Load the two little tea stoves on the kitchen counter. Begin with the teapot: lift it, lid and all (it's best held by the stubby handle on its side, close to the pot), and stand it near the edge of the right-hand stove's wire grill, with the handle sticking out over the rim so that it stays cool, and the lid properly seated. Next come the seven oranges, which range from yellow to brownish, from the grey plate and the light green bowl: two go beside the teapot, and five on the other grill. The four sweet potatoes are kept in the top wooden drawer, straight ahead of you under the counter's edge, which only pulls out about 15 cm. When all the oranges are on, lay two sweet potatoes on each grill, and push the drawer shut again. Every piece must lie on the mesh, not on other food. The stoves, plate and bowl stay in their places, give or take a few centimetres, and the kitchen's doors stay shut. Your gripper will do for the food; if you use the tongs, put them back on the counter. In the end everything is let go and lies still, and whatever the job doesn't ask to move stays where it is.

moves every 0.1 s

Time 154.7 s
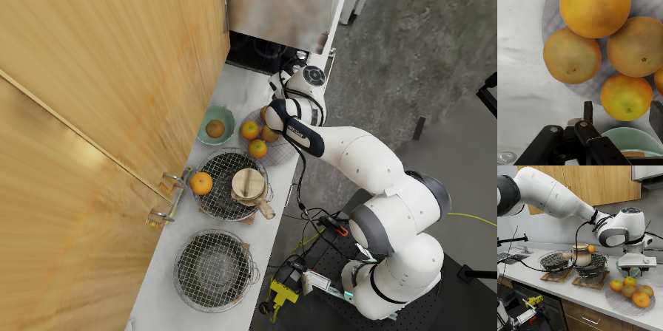C575 R519792380471595508487505401050e580685273

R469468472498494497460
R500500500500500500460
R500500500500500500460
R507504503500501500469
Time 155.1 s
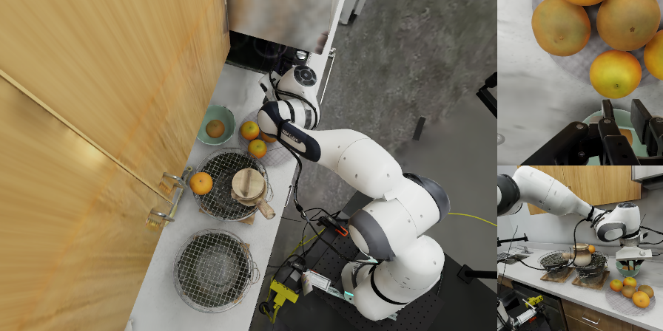C575 R513790378471595508490505401017e579684272

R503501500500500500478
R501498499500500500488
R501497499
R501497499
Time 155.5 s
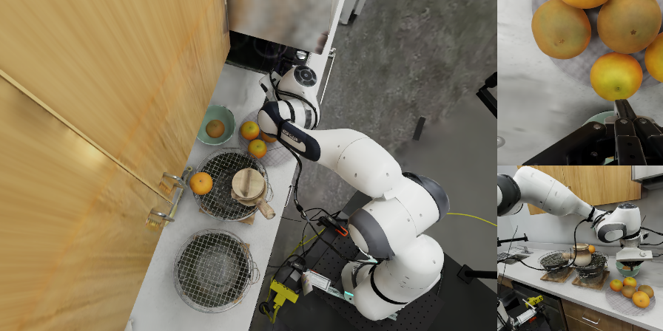C575 R513790378471595508490505401000e579684272

R501497499
R513505503499498500540
R525514506499497499540
R525514506499497500540
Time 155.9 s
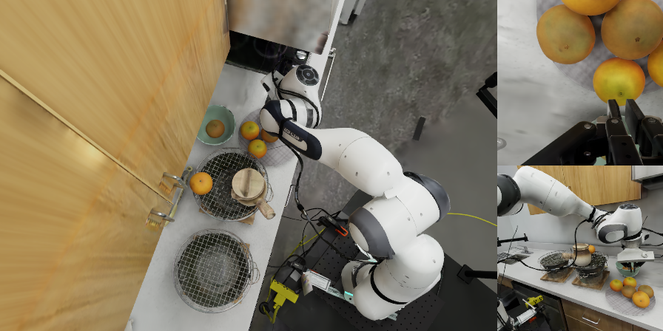C575 R516791380471595508492505400017e579685273

R530520506498496500540
R532524505497495500540
R534526504497495500540
R526521501497496500540
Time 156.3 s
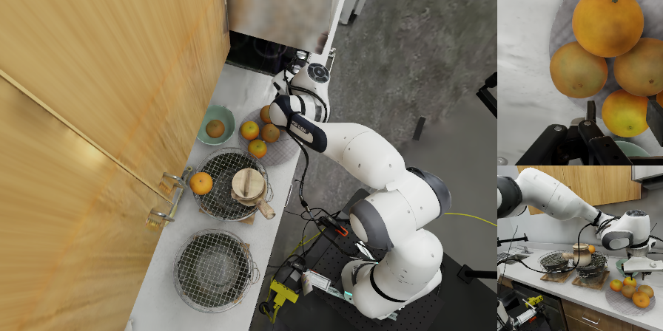C575 R526798383472596506496505400053e581686276

R523519500497496500540
R519515498497496500531
R517513498497497500522
R516512498497497501513
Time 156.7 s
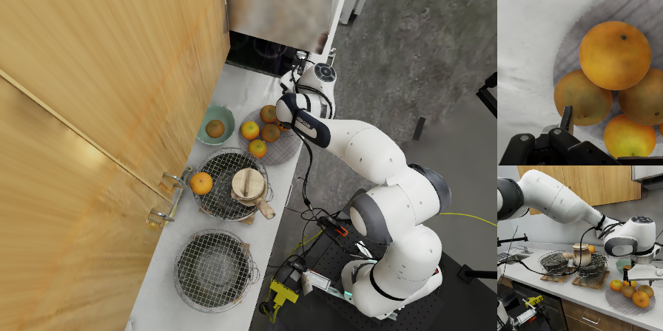C575 R532802384473596504498504400087e582688279

R513510497497498501500
R511508497497498501500
R509507496497498501500
R507506496497498501500
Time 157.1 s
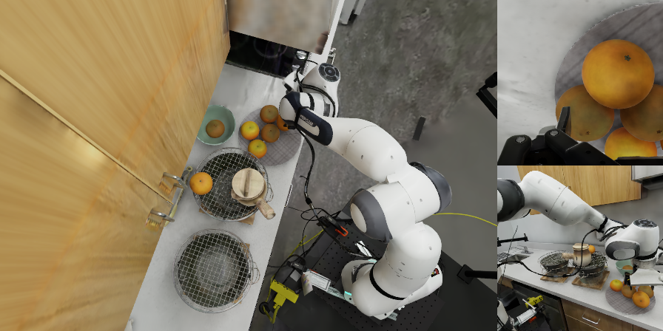C575 R536805385473596504500504400088e583689280

R507506496497498501500
R507506497497498501500
R507505497497498501500
R505503497497498501500
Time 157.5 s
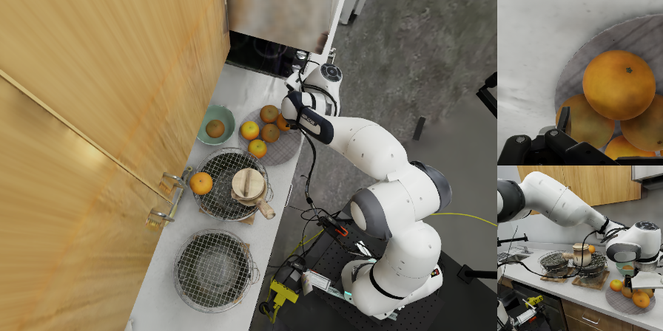C575 R538807386474596503501504400088e583689281

R502501496497499501500
R500500496497499502500
R499500495497499502500
R499500495497499502500
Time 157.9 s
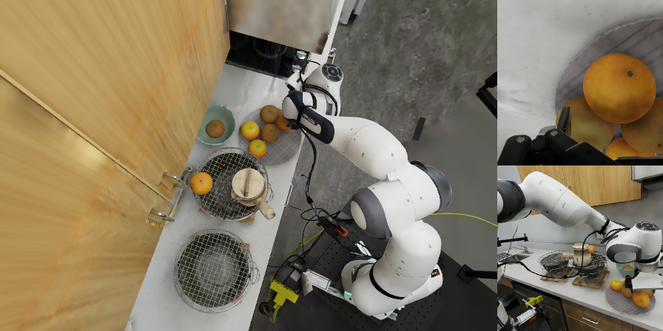C575 R539807385473596503501503400088e583689281

R500500495497499501500
R500499497
hold
hold
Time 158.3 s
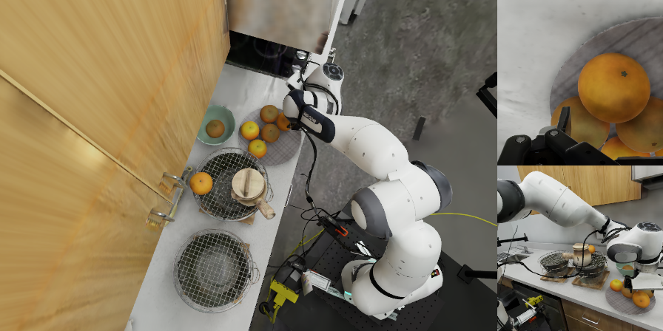C575 R539807384473596501502501400088e584689282

hold
hold
hold
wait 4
R499504500501501507500
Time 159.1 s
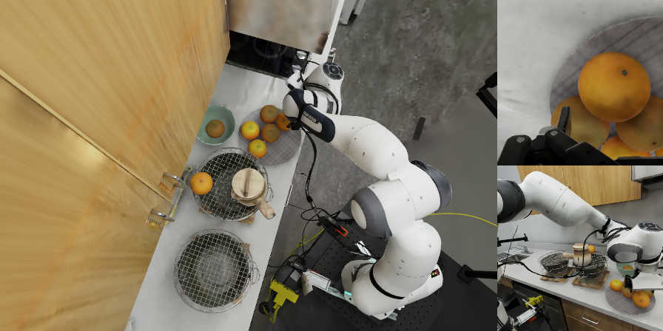C575 R538807385472596500502501400088e584690282

R498509499501502514500
R499516499502502518500
R502523499503503519500
R502528499504503514500
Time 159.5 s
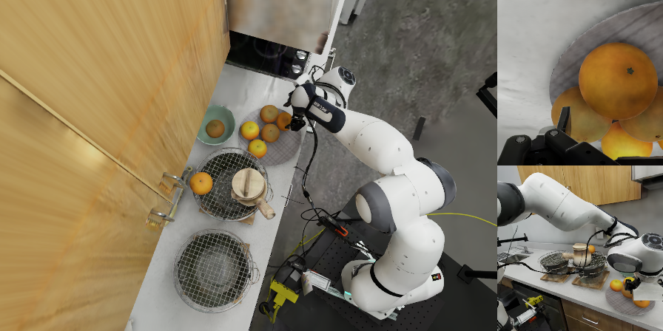C575 R536810385454589501501501400088e587691285

R499531498503502508500
R497529498503502503500
R495525498503501500500
R496520499503501499500
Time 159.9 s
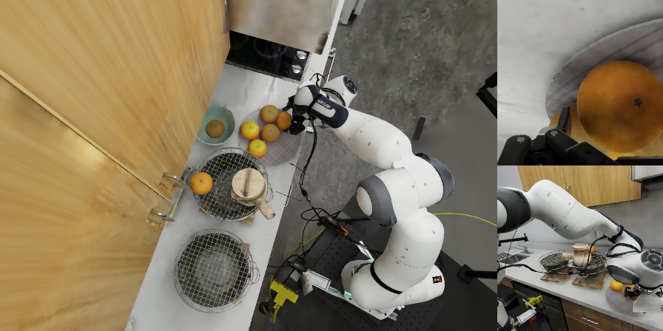C575 R535818385448586502500502400088e589694289

R498515500503501498500
R501510501502501498500
R502506502502501498500
R503504502503501499500
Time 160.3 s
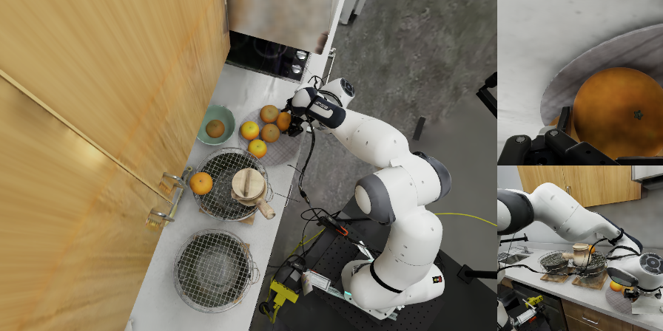C575 R534820384448586501500502400088e588695290

R503503503503502499500
R503503503503502498500
R503503502502501498500
R503503500
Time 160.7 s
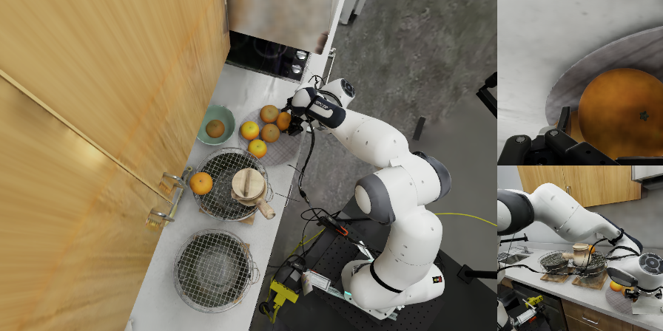C575 R534820385448586503499503400088e588695290

R502503498
R502502498501500499460
R502501497500500499460
R501500497500500499460
